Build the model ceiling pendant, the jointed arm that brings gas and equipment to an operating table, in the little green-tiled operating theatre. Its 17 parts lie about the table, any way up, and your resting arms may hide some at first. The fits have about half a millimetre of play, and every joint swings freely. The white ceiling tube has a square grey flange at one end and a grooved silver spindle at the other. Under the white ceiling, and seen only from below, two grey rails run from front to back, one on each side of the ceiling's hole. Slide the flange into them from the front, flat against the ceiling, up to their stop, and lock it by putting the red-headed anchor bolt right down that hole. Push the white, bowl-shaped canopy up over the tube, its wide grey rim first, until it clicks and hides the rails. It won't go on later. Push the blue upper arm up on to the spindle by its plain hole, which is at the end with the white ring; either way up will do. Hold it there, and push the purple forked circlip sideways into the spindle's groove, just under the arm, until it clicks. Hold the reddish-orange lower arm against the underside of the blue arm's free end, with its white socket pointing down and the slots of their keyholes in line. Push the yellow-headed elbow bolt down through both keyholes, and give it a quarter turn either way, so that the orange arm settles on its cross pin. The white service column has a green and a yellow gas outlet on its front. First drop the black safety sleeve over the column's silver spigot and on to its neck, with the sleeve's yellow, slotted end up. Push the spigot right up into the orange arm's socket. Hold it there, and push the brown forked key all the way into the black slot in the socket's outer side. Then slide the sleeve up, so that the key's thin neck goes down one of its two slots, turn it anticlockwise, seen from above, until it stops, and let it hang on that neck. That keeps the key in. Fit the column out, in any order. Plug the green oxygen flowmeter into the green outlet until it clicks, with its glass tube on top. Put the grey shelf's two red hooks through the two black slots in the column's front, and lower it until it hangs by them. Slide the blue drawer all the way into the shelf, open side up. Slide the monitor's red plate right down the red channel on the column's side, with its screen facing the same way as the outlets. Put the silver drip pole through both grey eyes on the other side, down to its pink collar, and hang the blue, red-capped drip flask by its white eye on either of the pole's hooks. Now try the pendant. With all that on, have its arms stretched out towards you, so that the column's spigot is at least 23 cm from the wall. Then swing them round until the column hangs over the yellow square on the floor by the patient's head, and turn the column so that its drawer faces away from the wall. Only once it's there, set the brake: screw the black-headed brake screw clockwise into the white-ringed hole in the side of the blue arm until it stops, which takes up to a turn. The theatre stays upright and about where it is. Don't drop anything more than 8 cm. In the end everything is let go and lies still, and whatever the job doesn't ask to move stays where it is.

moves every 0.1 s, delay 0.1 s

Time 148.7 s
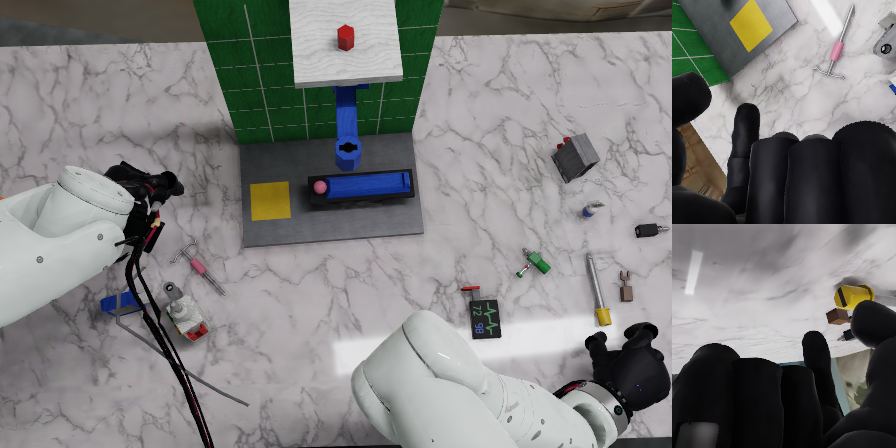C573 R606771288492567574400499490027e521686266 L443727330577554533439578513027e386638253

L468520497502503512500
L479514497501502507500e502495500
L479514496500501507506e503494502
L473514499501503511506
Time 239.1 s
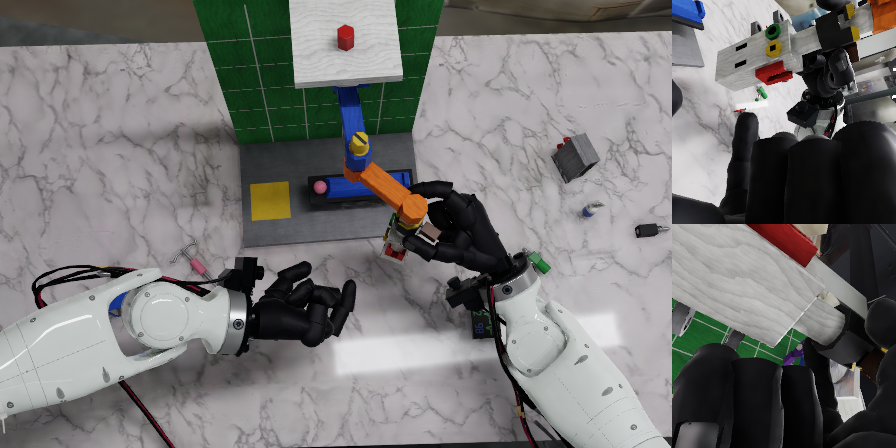C573 R524720319407465491508504400038e597705222 L498735304532545583593502463047e386677248

hold
R502505500
R504511501
R505514501
R504513501
R503510500
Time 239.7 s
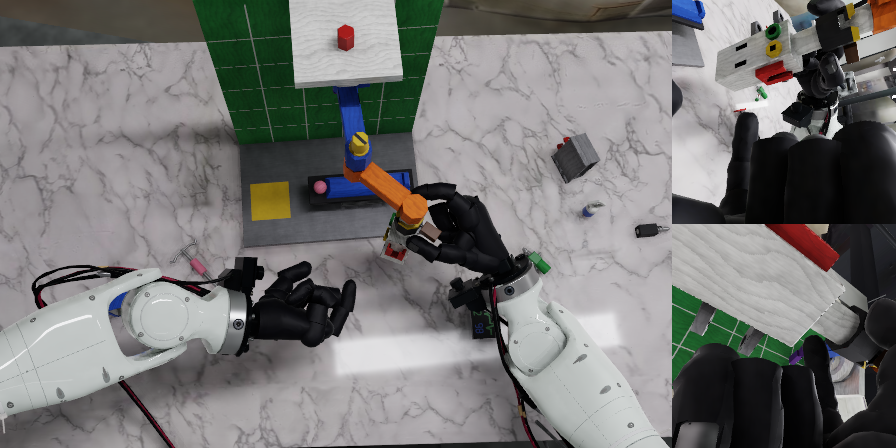C573 R526724319407465491508504400038e596706223 L498735304532545583593502463047e386677248

R501509500
R501508500
R502508500
R502508500
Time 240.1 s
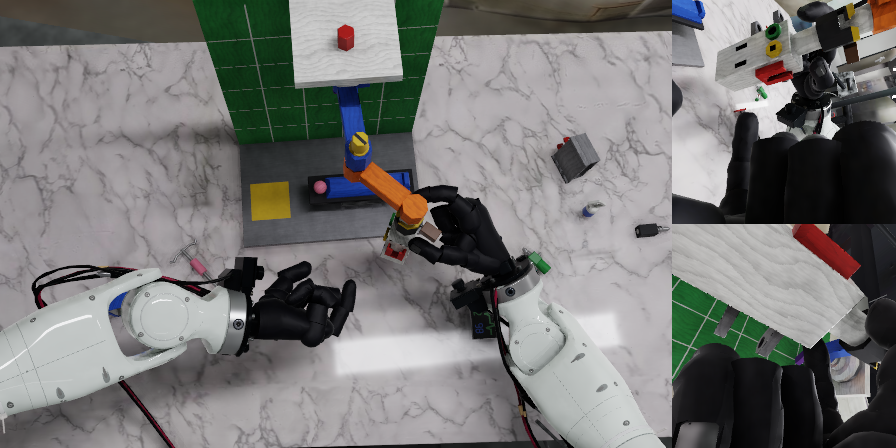C573 R527727319407465491508504400038e594706223 L498735304532545583593502463047e386677248

R501506500
R500503500
hold
hold
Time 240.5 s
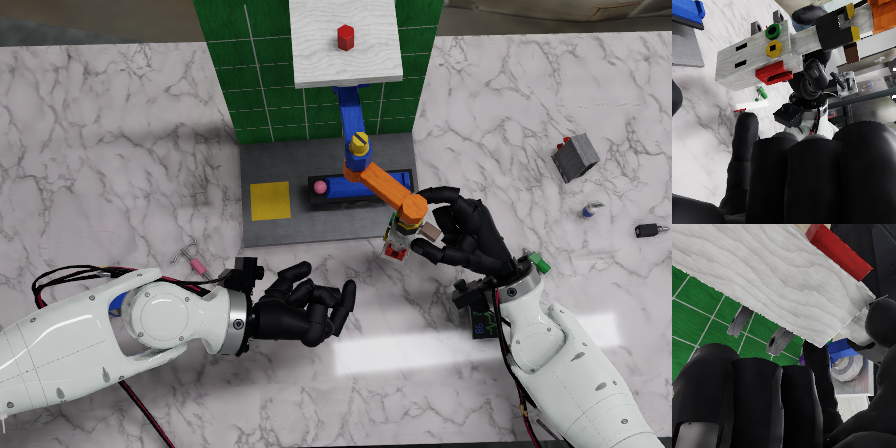C573 R528728320407465491508504400038e594706223 L498735304532545583593502463047e387678248

R499501499
R499501499
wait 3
R512505500499503496500 L515499501503499499500
R526511501497506492500 L530498502505499498500
R535514502496508491500 L540498499506501497500
R533513501496509491500 L539500502506500498500
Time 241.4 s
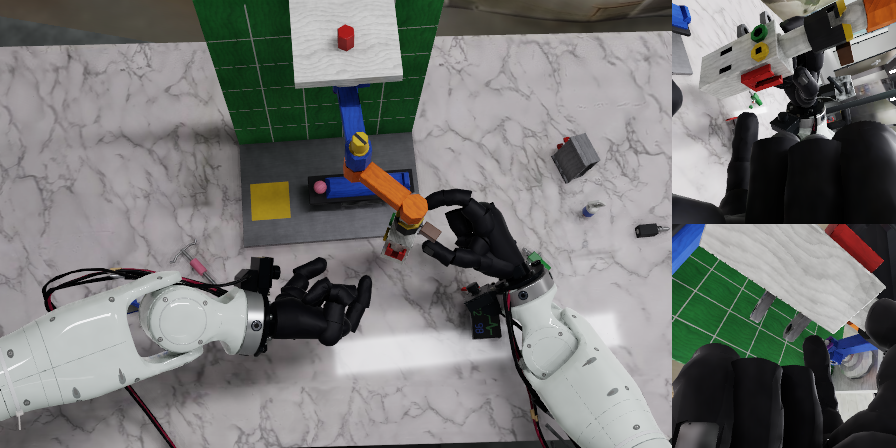C573 R535732320404473498502500400039e598704221 L507734305532539586593503464047e391681252

R532513500496509490500 L538501505505500498500
R528512499496507491500 L533502504504500499500
R529513497495508490495 L522506513
R531515495495510488495 L515509521e521501515
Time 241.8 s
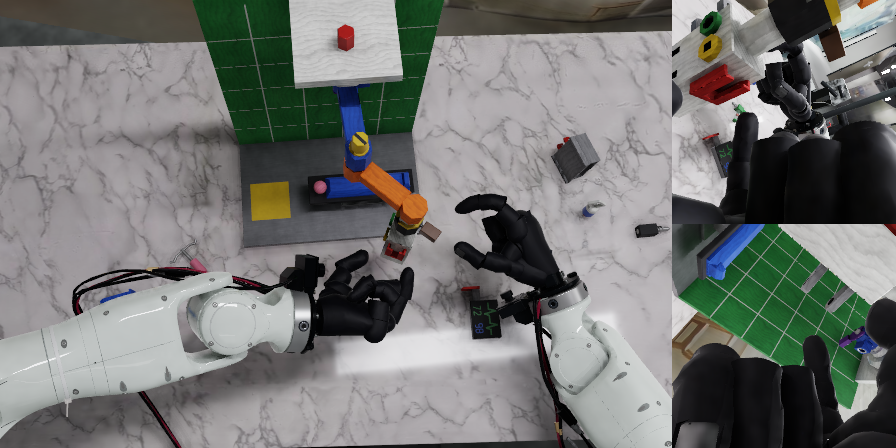C573 R547738320401487511490494401039e604699217 L519734309532533589593503465047e400685257

R522510495497507491500 L508507519e515498512
R521510495496507491500 L506505514
R527514494495509489500 L506506512
R520510495497506492500 L504504508
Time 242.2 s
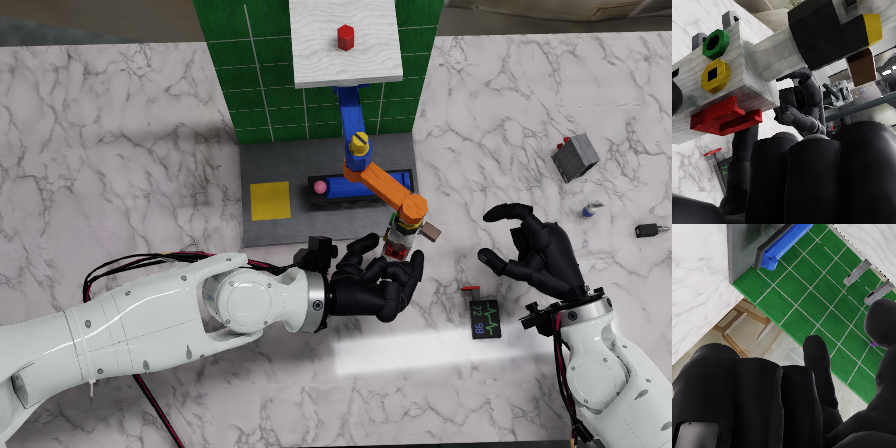C573 R558743319403503523476491403038e608693213 L521737316532533589594504465047e405685261

R517510494496507492500 L502501503500501500460
R523513493495510489500 L501499500500501499460
R527517490494511486495 L501499500500500499472
R525518490494511486495 L501499500500500500472
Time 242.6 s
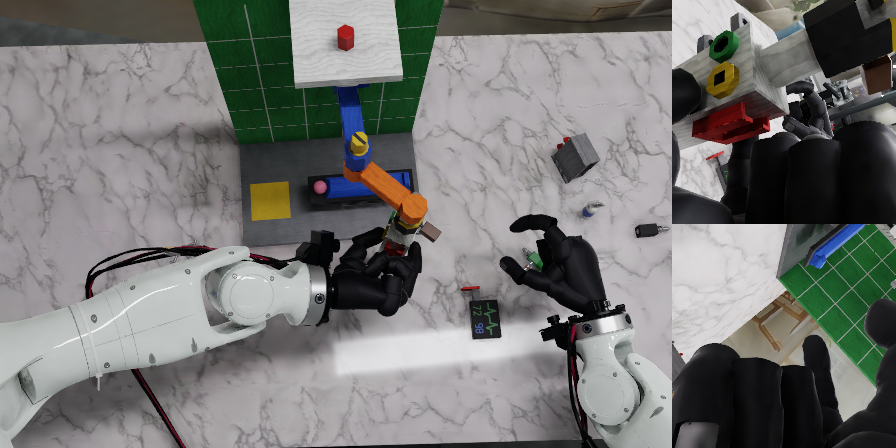C573 R567749316408520535463490408035e612688209 L522737316533533589593503464033e406685261

R523518490494511487500 L501499500500500500472
R523519491494510487500
R522520492494510486500 L500499499501497500490
R523520493494511486500 L499499498501493499490
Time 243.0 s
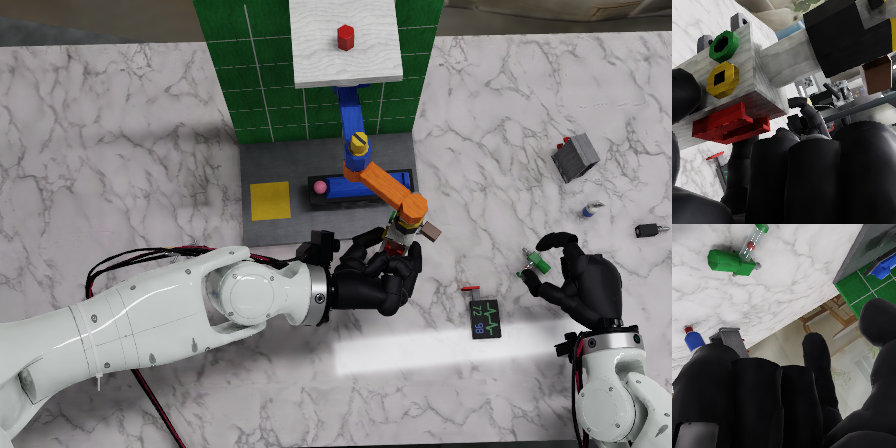C573 R577758313421541546447491416033e614685207 L522737317531533589594504466033e406686261

R521522494494511487500 L498500496500488499490
R520525496494511487500 L497501495500484499490
R517525498495510488500 L498500494500485499490
R515521500496508490500 L498500494500488499490
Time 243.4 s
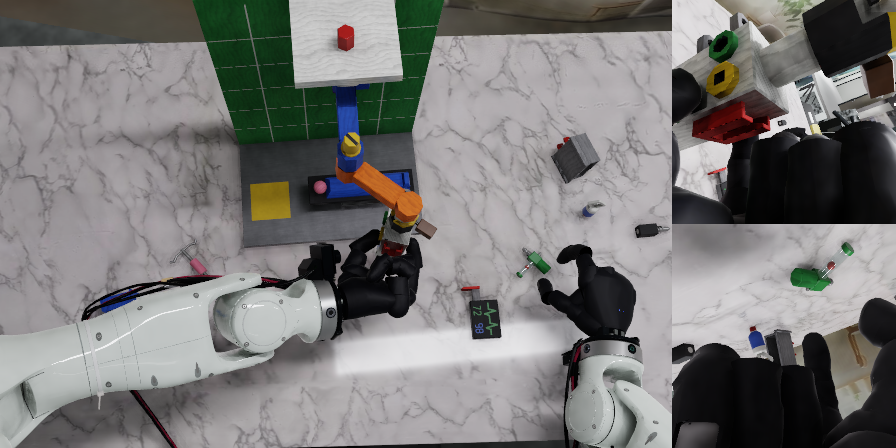C573 R585767311438558552434496425033e612687206 L520738316512532594599503486033e406689259

R513517501497507491500 L499499495500490499490
R508509501498504495500 L500500496500495500490e503502500
R503503501 L500500497500492499490e505504500
L497499498501486500490
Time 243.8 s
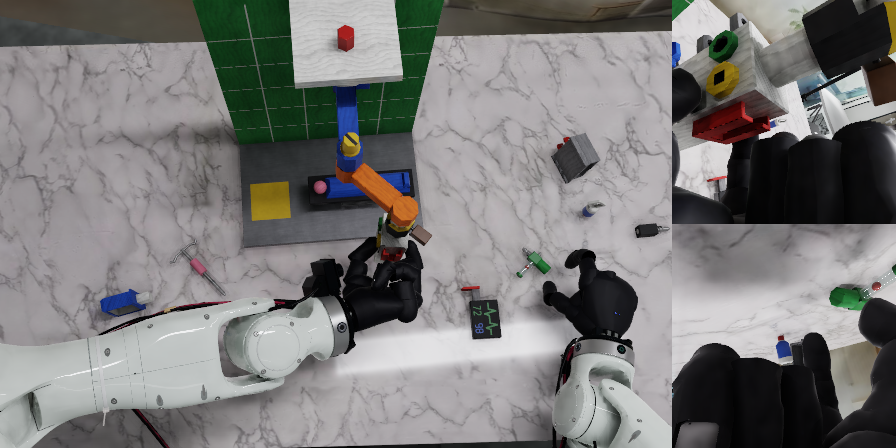C573 R589772312445564554429499429033e610691207 L519737316500531595600502500033e408692257

L498500494500483499490
L499501493499484498490
L499501495500484499490
L499500496500483499490
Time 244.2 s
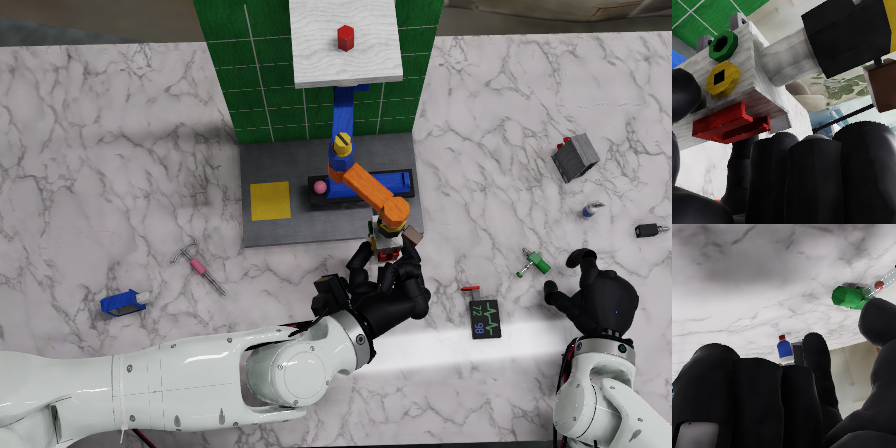C573 R589772312446564554429499429033e610691207 L517737315477530592597502524033e413698255

L499500496500483499490
L498501497500483499490
L497502498500483499490e524514494
L497502498499483499490e526512495
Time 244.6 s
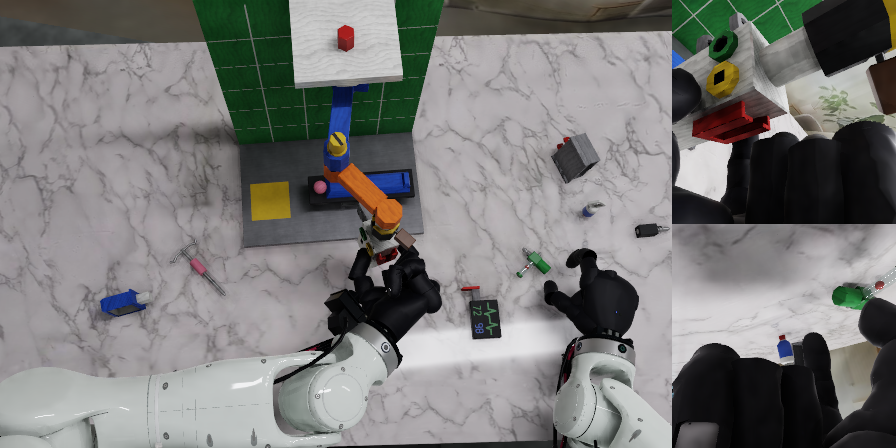C573 R589772312446564554429499430032e610691207 L515737314455531584588500548033e422705252

L498501498500483499490
L498501498500483499490
L497502499500483499490
L497501499500483499490
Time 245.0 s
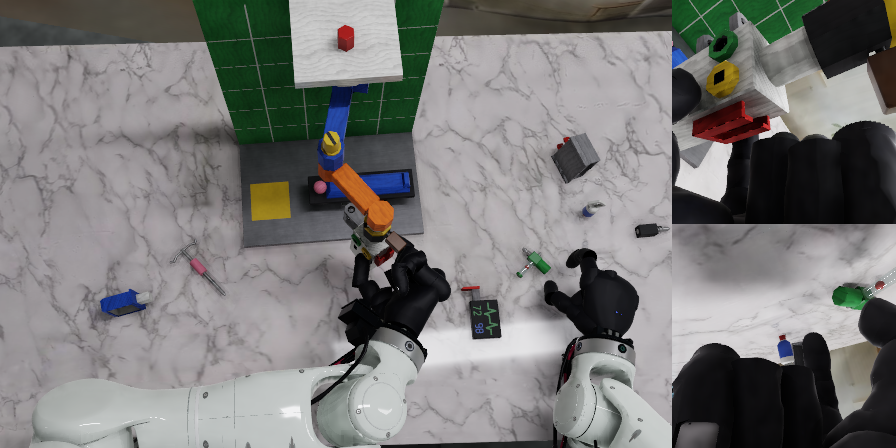C573 R589772312446564554429499430032e610691207 L514737314436531571574498567033e432710249

L498501499500486500490
L499502499499490500490
L499502500499495500490
hold
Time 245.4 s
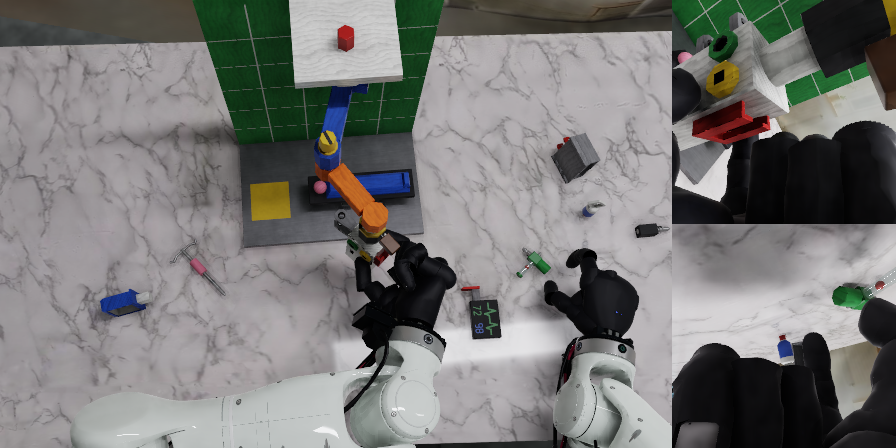C573 R589772312446564554429499430032e610691207 L513737314427532560563498578033e440712246

hold
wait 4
R494507507502501498500 L499500500500500500523
R488514514503502496500 L499500500500500500523
R485515515503502497500 L500500500500500500518
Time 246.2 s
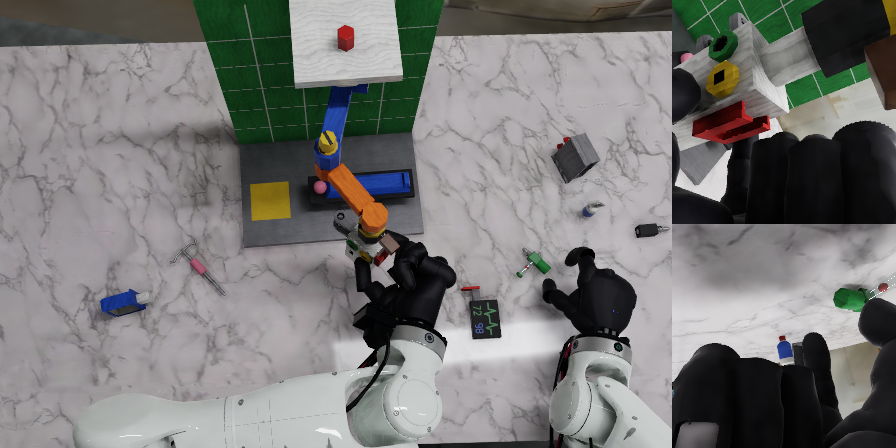C573 R587775314448565556428503431032e608695208 L513737314427532560563499578045e441713246

R490512513502501497500
R493508510 L505498495
R495506507501501499500 L511495491
R497503504 L515494488
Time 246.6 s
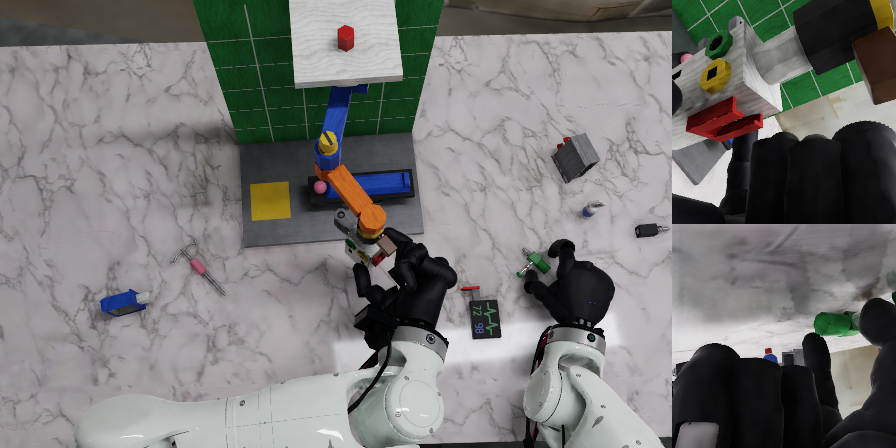C573 R583779318451565558427506432032e602701211 L515736312426532560563499578047e442713246

R498501501 L514496489
L511497491
L509498492
L507498494
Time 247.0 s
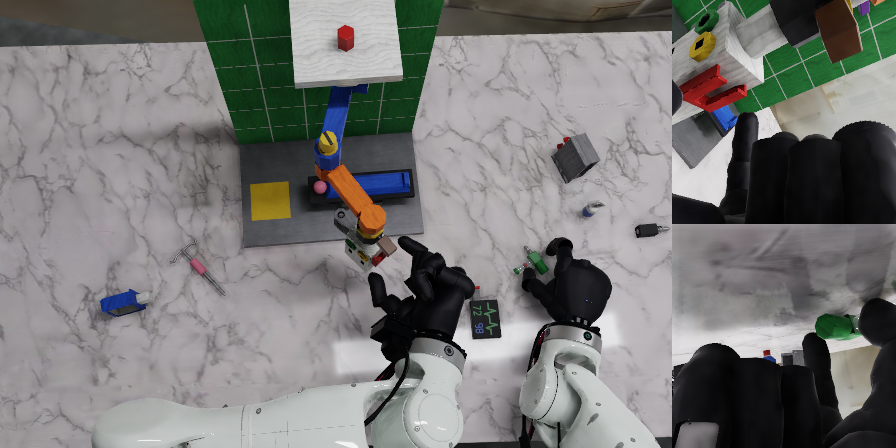C573 R583779319451565558427506432032e602702211 L519734309426532560563498578047e446713245

L507498494
L506498495
L506499494
L506499495
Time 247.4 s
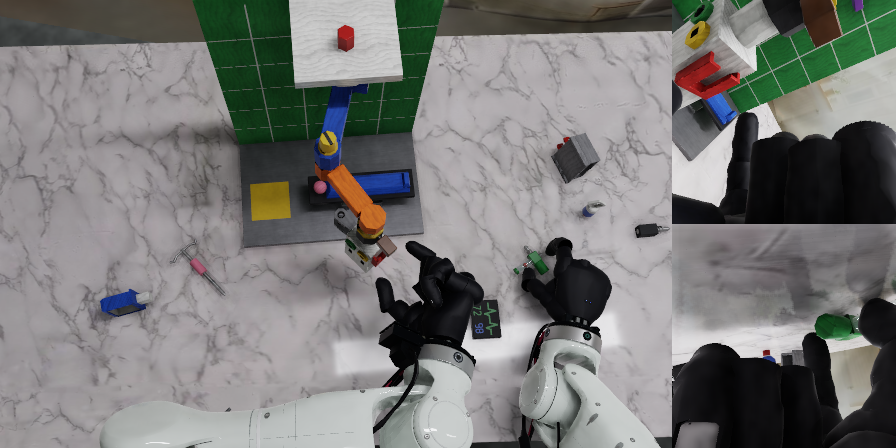C573 R583779319451565558427506432032e601702211 L521733307426532560563498578047e448713244

R500500500500500500469 L504500497
R500500500500500500469 L502500499
R503502499500500499492
R502502499500500499492
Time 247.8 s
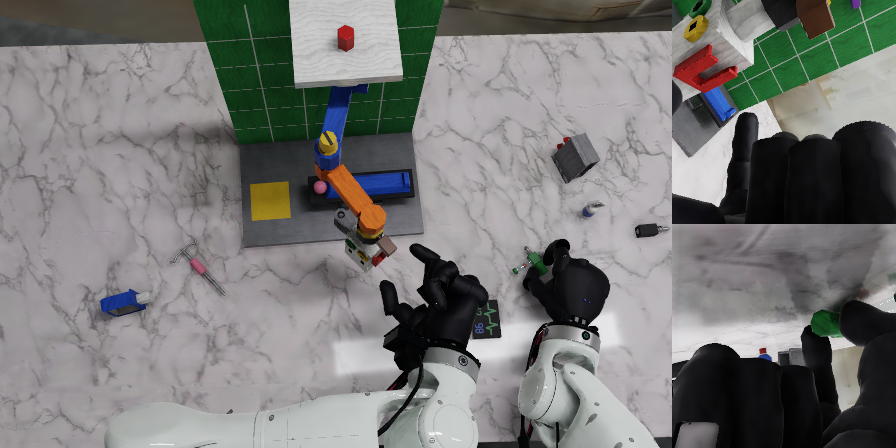C573 R582778319451564559427507432013e601702211 L522733307426532560563499578047e449713244

R502502499499501500492
R502502499
R502502499
R502502499
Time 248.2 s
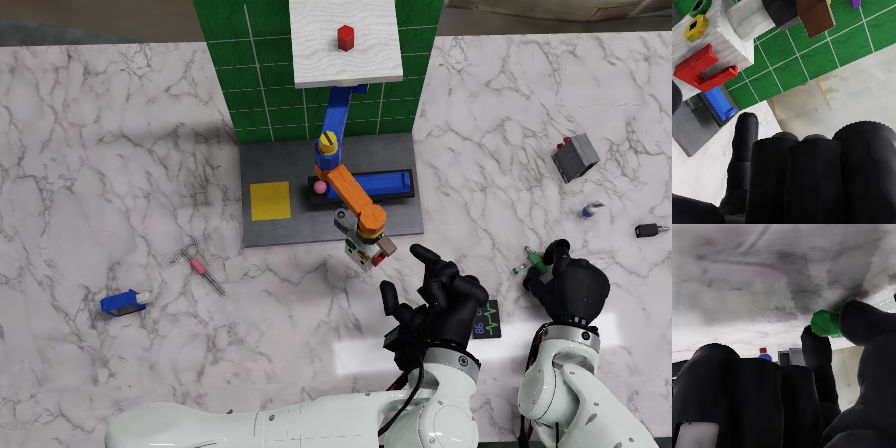C573 R582778319451564559427507432013e602701211 L522733306426532560563499578047e448714243

R502502499
R502502499
R502502499
R502502499
R502502499
R502502499
R502502499
R502502499
R502502499
R502502499
R502490499 L499502495495500494500
R502479499 L499504490490500488500
R499470501 L498504489487500485500
R496468502 L497504489487500485500
R497480502 L496503490487500484500
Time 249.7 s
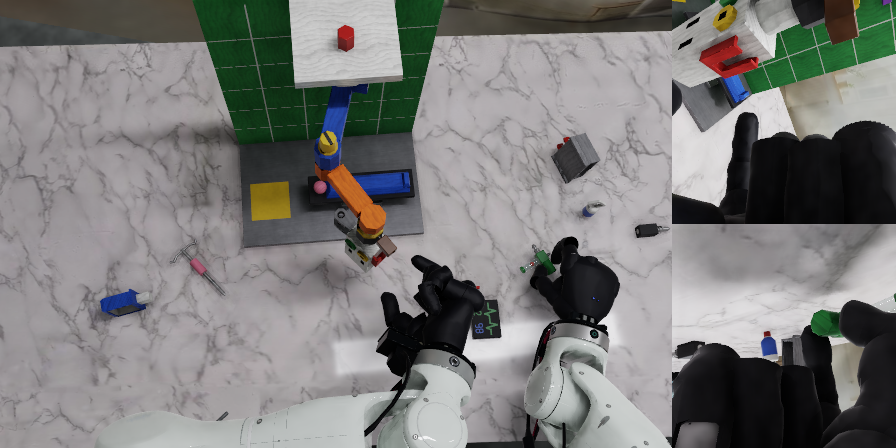C573 R584770318452566558426506433013e606697210 L522735302435553554563500577047e445716240

R497490502 L496504489487500484500
R497497501 L494504489487500485500
R498497502 L493504489487500485500
R498497502 L490504489487499485500
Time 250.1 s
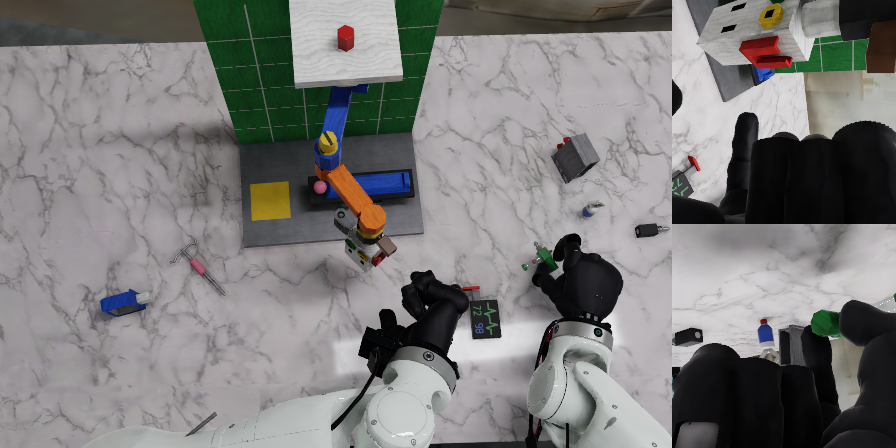C573 R583768318452566558427506432013e607695209 L521737297449575542564500577047e438718236

R498497502 L487505488487499485500e473501492
R498497502 L483506488488500485500e467500491
R499498501 L479505489489500486500
L475506490487499486496
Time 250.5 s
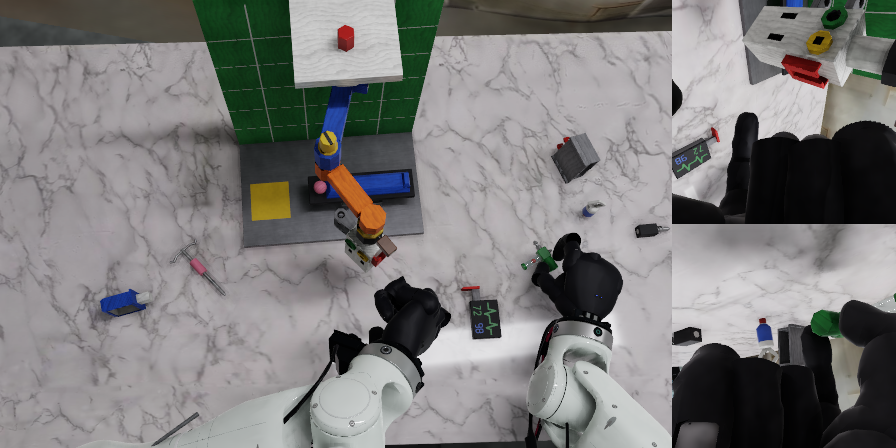C573 R583768318452565558427506432013e607695209 L516740291467590528565500576047e426718231

L472507492487499485500
L468506498488499485500
L465506500488499486500
L462504507488498486500e454480490
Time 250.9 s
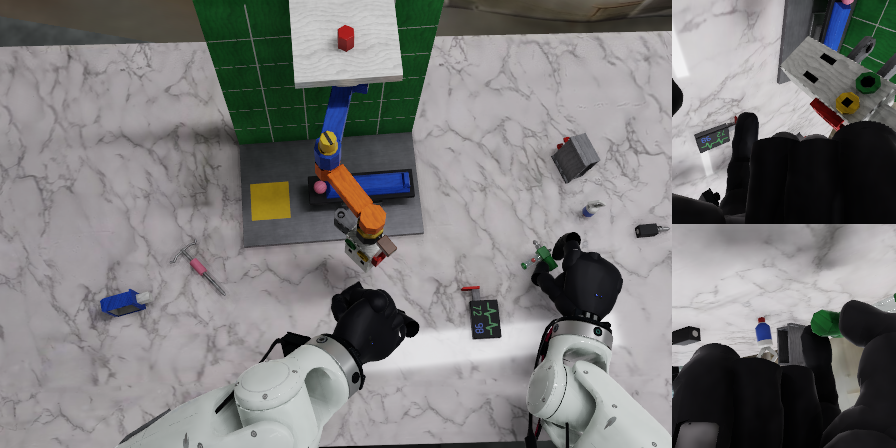C573 R583768319451565558427506432013e607695209 L506743288488599510565500576047e411715224

L460504512488499487500e455476493
L460502521489499488500
L462502525489498488500
L473502519494498493500
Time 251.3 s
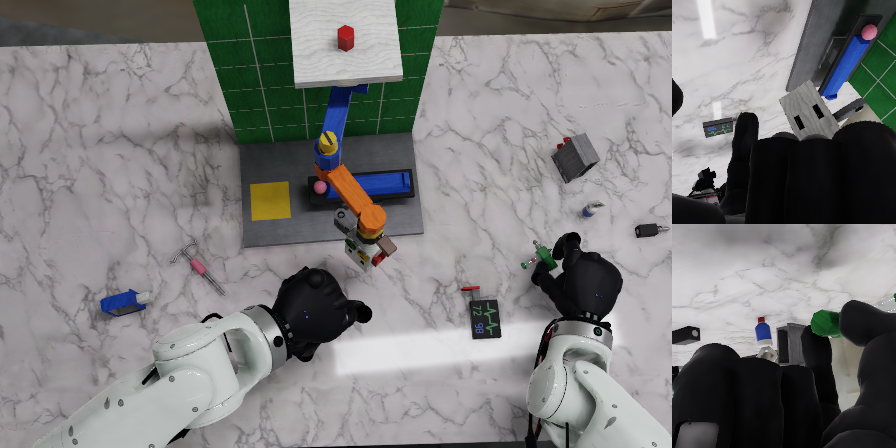C573 R583768319451565559427506432013e607695209 L493744293509599491566500575047e398708222

L477501523494499493496
L480499526490500489500
L479499528494498493500
L484497531494498493500e499494516
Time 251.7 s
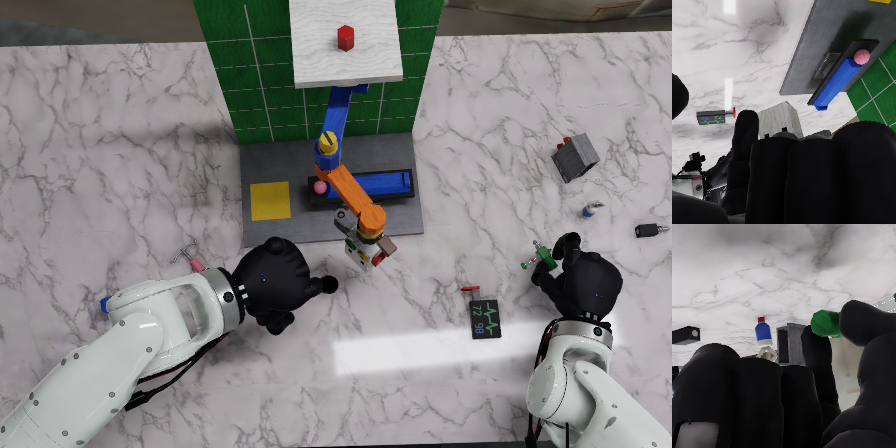C573 R583768319451565559427506432013e607695209 L485745301520596482565501576043e395705224

L490495533491500489500e504495524
L489495534493499492500
L496494533493499492500
L503492536492500489500
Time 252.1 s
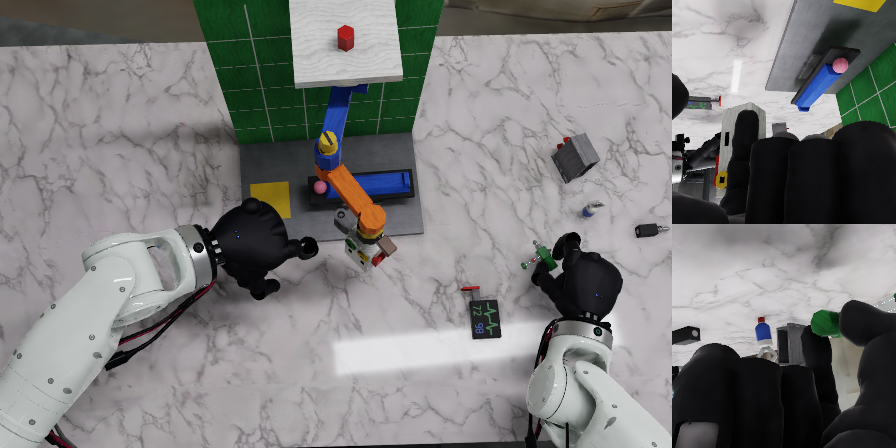C573 R583768319451565559427506432013e607695209 L482743311533590470566501575043e397704232

L503492535493499490500
L509490532492499491495
L515489530492499491495
L516490528493499491500
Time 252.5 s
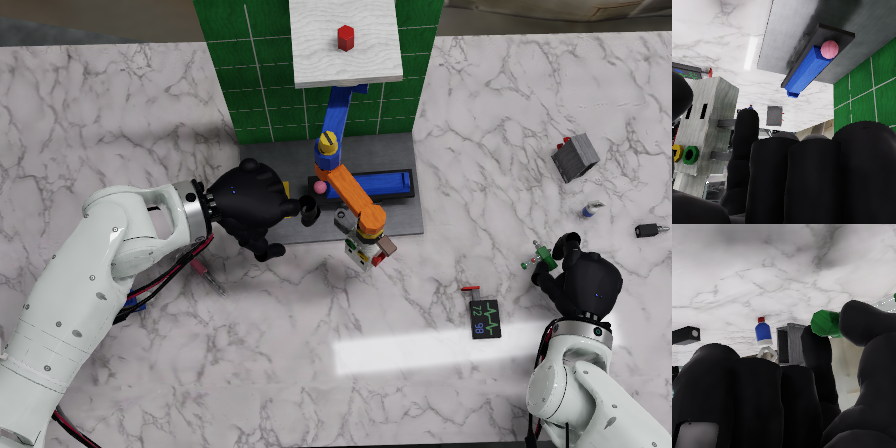C573 R583768319451565559427506432013e607695209 L486740323545580460566500575037e404704242

L509494516496500495500e509492519
L509495510497500496500e505491515
L511495508496500496500
L513495508496500496500
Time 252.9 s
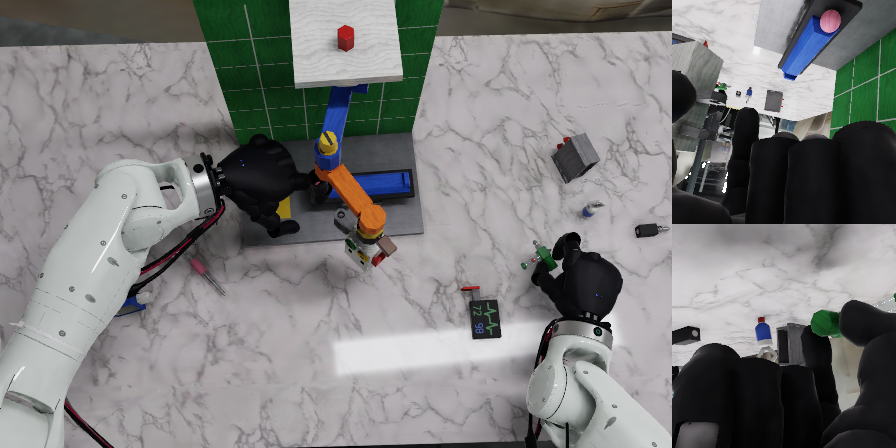C573 R583768319451565559427506432013e607695209 L490738328551573455566500575037e409702249

L511495507497500497500
L509495506498500497500
L507496505498500497500
L507496504e502494507
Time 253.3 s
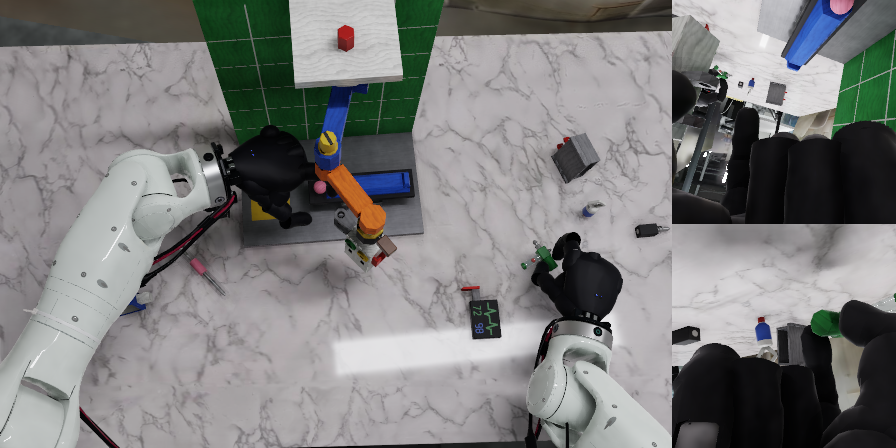C573 R583768319451565559427506432013e607695209 L494737330554569452566500575037e413701252

L506496504498500498500e500493508
L505497504498500498500
L504498504
L503497502
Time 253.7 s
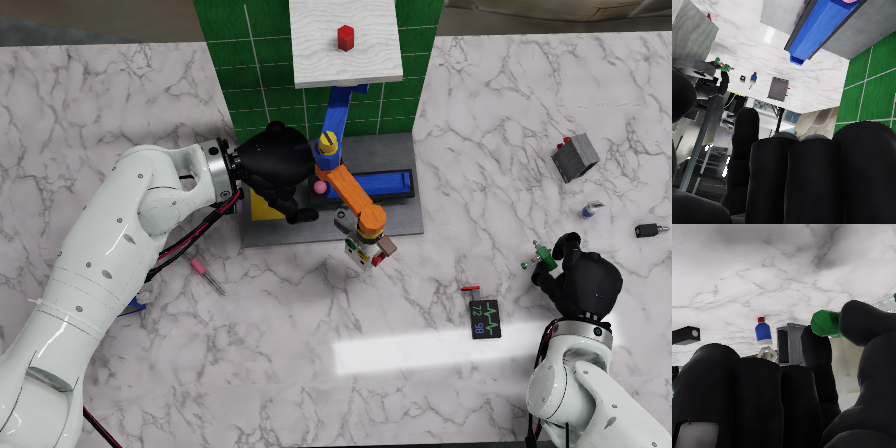C573 R583768319451565559427506432013e607695209 L496736331556567450566500575037e414700254

L501497502
L500498502
L500498501
hold
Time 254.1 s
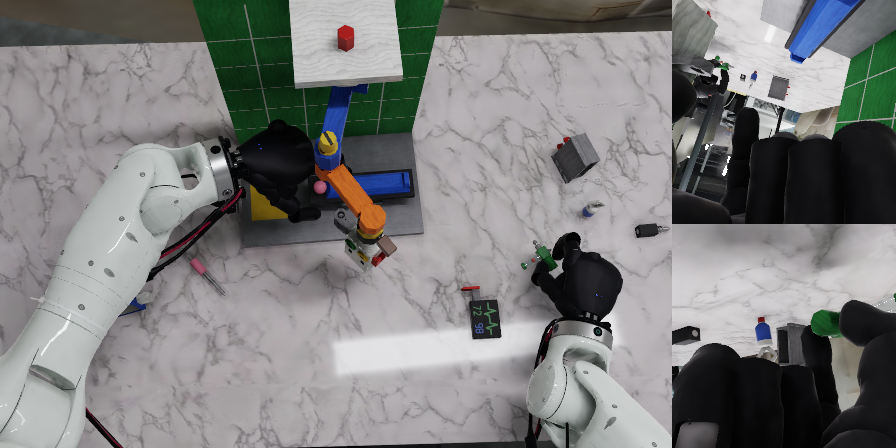C573 R583768319451565559427506432013e607695209 L496736332556566451566500575037e414700254

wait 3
L505505494501501500500
L510511486501502500500
L512514482500503500500
L511513484500503499500
L509509488
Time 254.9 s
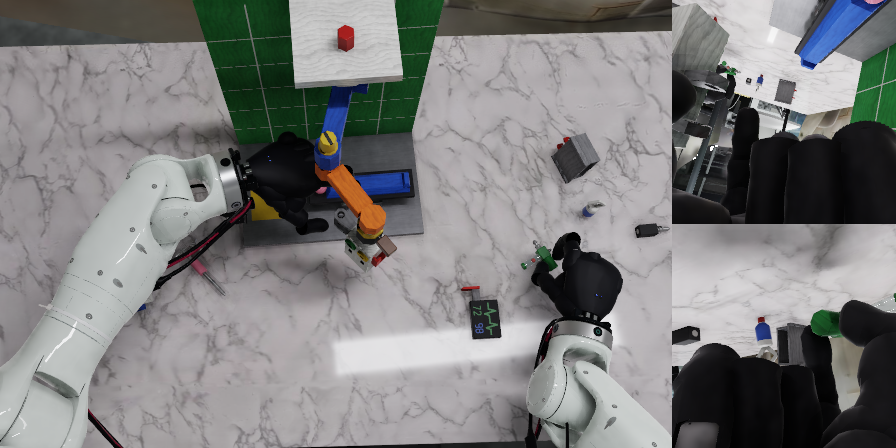C573 R583768319451565559427506432013e607695209 L500739327555567450568498573037e414702253

L507508489500502500500e497499500
L504505494500501500465e497497502
L500503498500501501465
L499501500500500500489
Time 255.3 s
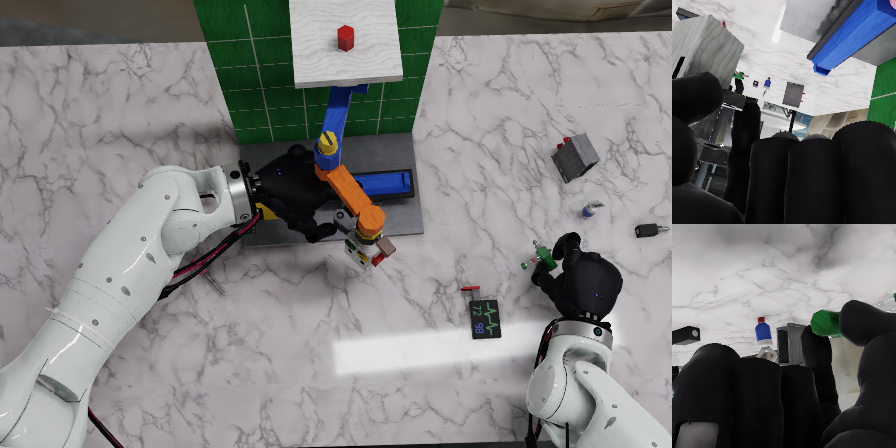C573 R583768319451565559427506432013e607695209 L502741324554567449570498572016e414702252

L500501500500500500489
L500501500500500500489
R487492498498501507492 L499501499500497500490
R475484496496502515492 L498501498500494500490
R479486498497501511492 L498501497499495500490
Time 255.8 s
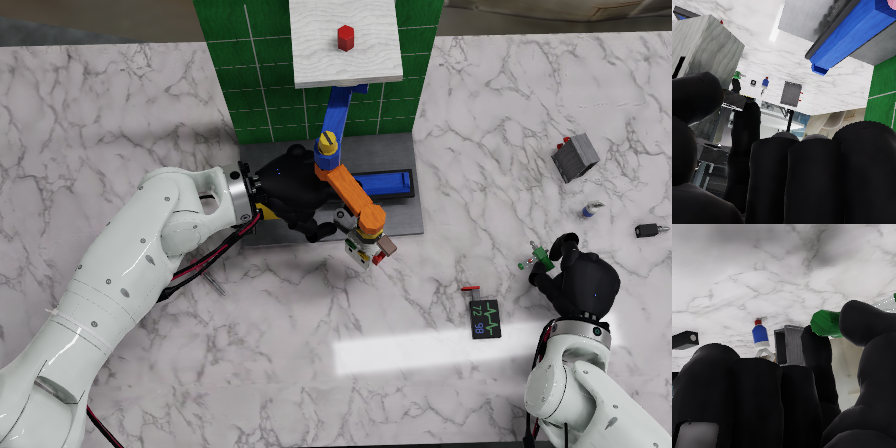C573 R578765318446561557426497433013e608694208 L502741324556567452567498575016e413703250

R480487496496502511492 L497501495499491500490
R476486493494503516492 L496501495500486500490
R470482492495503519492 L495501491500484499490
R472484492495503519492 L495501491500484499490
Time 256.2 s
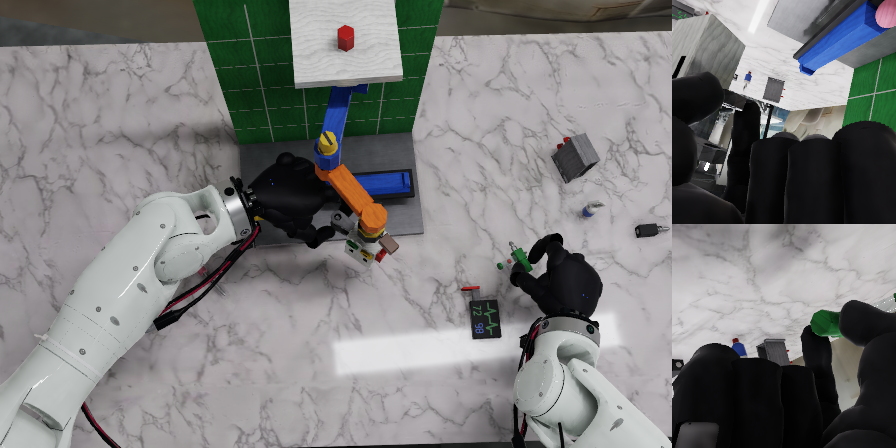C573 R569759315436553556426477437013e609693206 L501741323564567462553498585016e408705243

R472486490494503519492 L496501490500484499490
R473486489494503518492 L496501490500484499490
R473487489494503518492 L497502490500484499490
R474488488494503519492 L498501490500484500490e492504478
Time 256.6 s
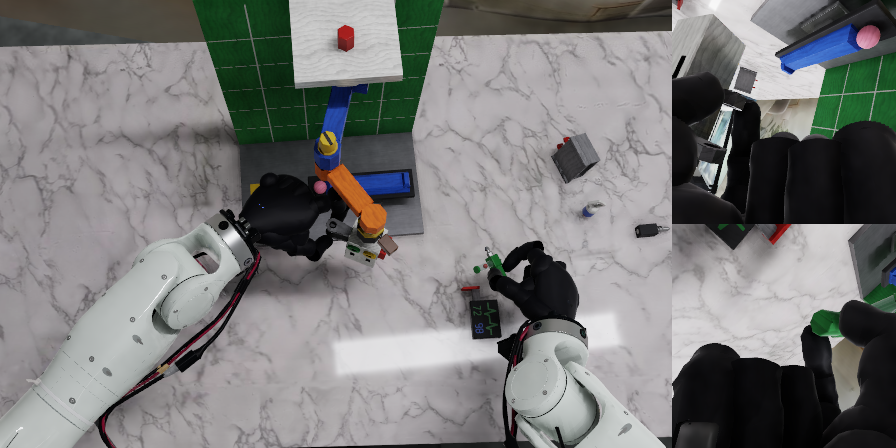C573 R559754311426540554432453443013e609693202 L499741321572566479531497595016e404709232

R475489488494503519492 L499501490500484500490e495504480
R475489488494503519492 L499501489500485500490
R474489488495503519492 L500502489500484499490
R473488488495503519492 L501502489500484499490
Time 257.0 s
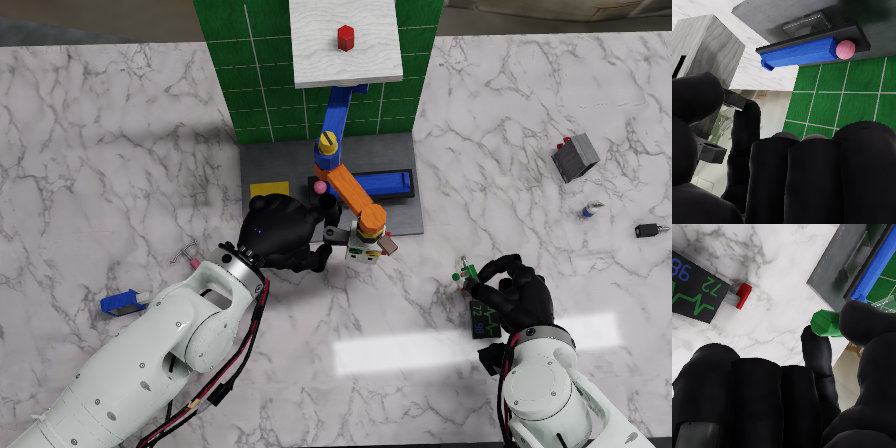C573 R549750306420524555446432451013e607694198 L498741318575566497508496600016e404711224

R473489488494503519492 L502502489500484499490
R472488489494503519492 L502502489499484499490
R471488489494503519492 L503502491499488498490
R470488490494503519492e490508492 L503501492499491499490
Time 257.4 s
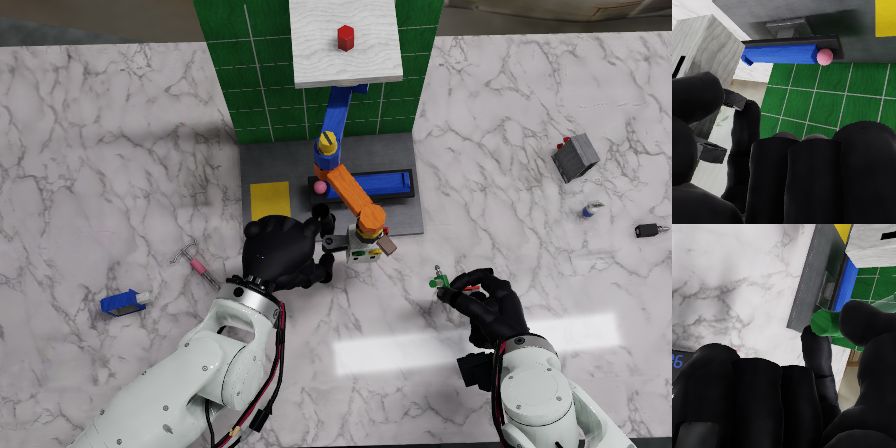C573 R537745301418507557465415460013e603697194 L498741315575565513486496599016e407715218

R469487491494503519492e488510493 L502501495500495500490
R467486491494503519492 L503501496
R479492494496502511492 L501501499
R482493497497501509492
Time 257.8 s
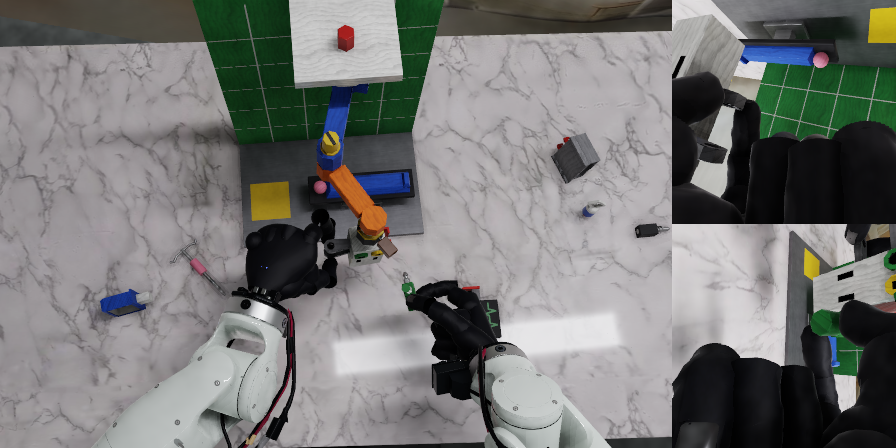C573 R527741298421493561484407468013e598701191 L499741314574565517482496598016e409716216

R479492497497501510492
R477490496497501511492
R482493497497501508492
R486495501498501506492
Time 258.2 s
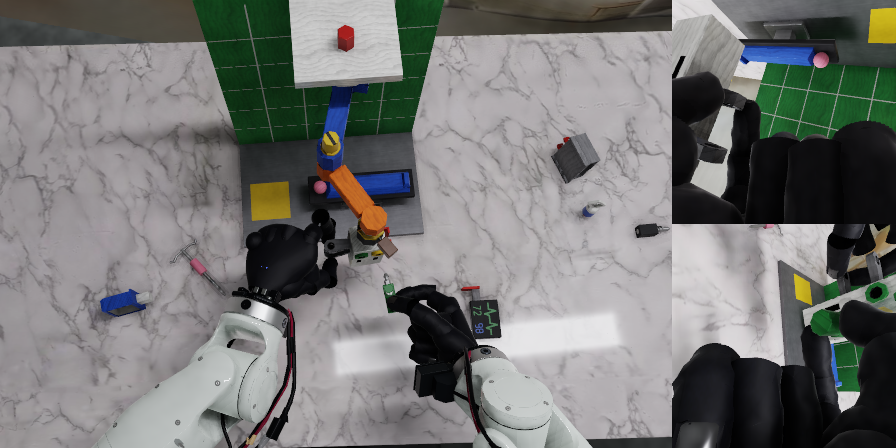C573 R519738296423486563495404473013e594705190 L499741314574565517482496598016e409716216

R488495504499501505492
R490496504499500504492
R492498504499500503492
R493499504499500502492
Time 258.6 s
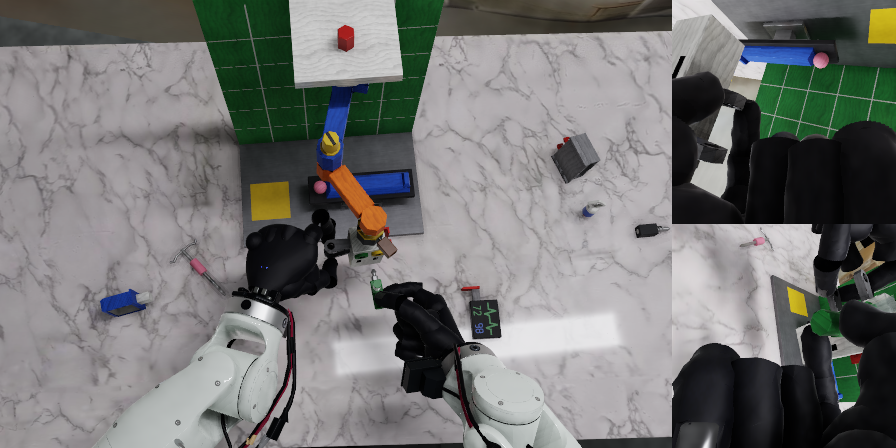C573 R516736298425483564500404474013e591708191 L499742314574565517482496598016e409716216

R493499503498500503492
R493498503498500503492
R494499503
R496500501
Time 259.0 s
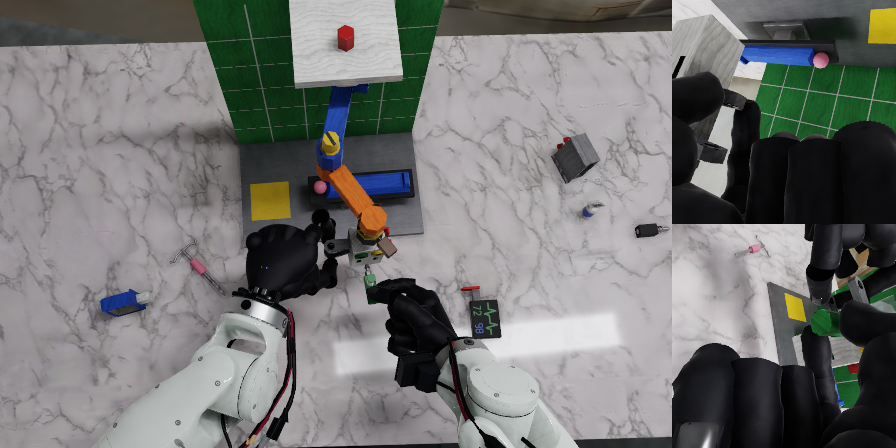C573 R514735299425482564502403475013e589709192 L499742314574565517482496598016e409716216

R498501500
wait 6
R498500502501500501492
R496500504501501502492
R497500506
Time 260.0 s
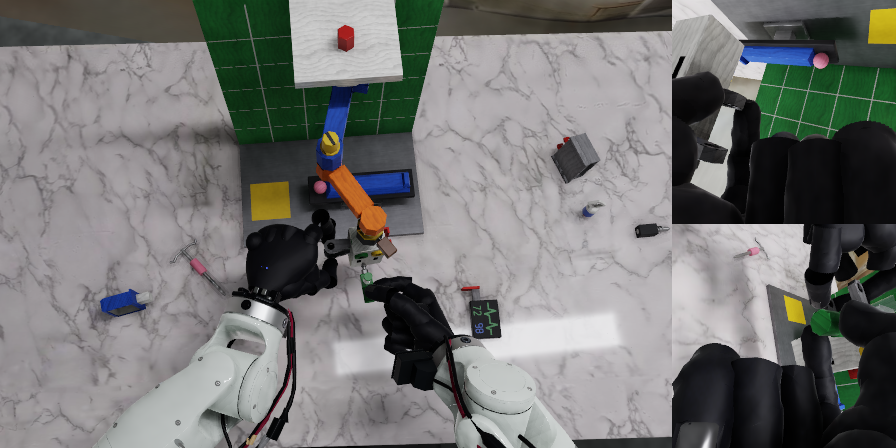C573 R512735300426481564504403475013e588710193 L499742314574565517482496598016e409716216

R499500507
R500499507
R499499507
R499500504
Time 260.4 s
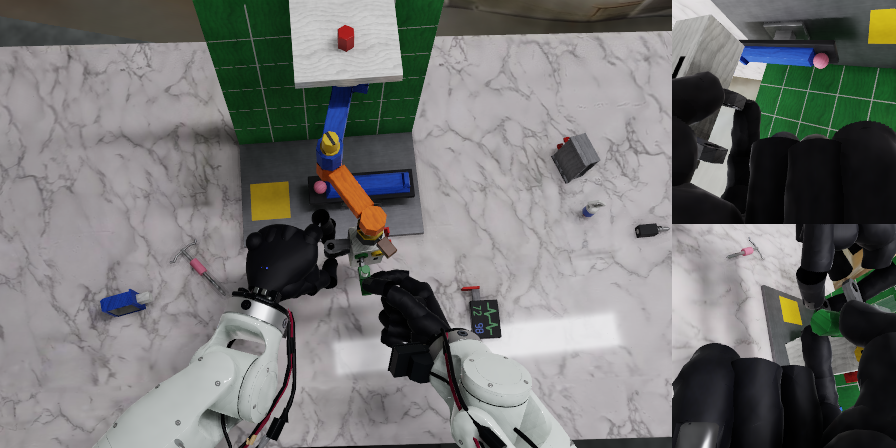C573 R512735303426480565504403475013e586711194 L499742314574565517482496598016e409716216

hold
hold
hold
R500500502501500499492
R500499504
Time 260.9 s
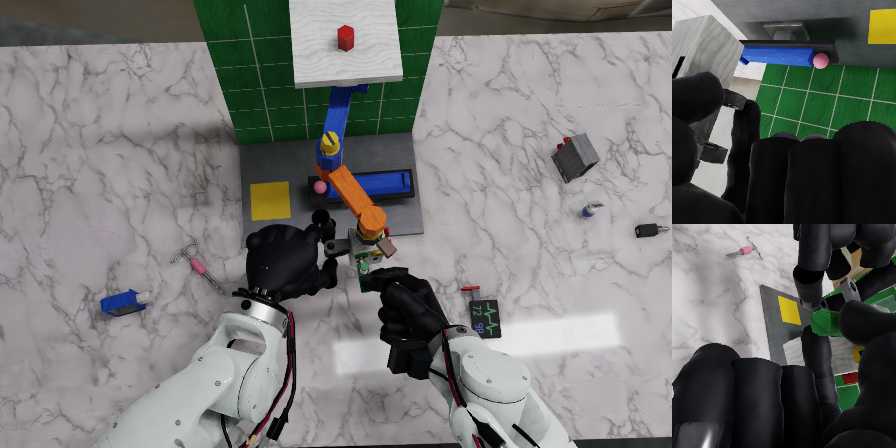C573 R512735303426480564504403475013e586712195 L499742314574565517482496598016e409716216

R500499505
R500499505
R500499506
R500499507
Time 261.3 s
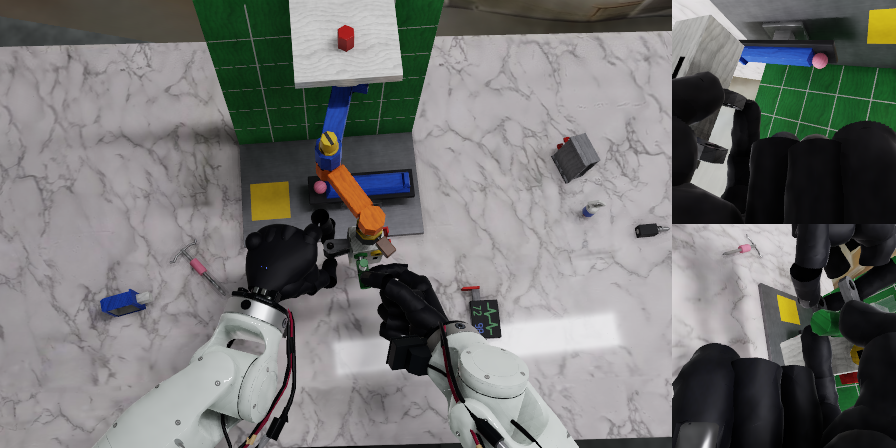C573 R511735304426481564503403475013e586712196 L498742314574565517481496598016e409716216

R501498506 L502500498
R502498504 L503500497
R501499502
R501499501
